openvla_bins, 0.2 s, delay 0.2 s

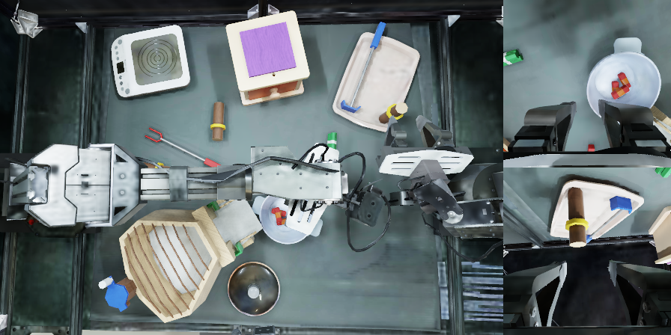R 301 -90 570, -1 -75 66, -100 -2 -4, 46. L 94 43 592, 2 14 99, -35 93 -12, 26. Camera 702, -3 -9 -100

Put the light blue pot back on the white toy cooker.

128 128 128 128 128 129 183 127 128 128 128 128 128 104
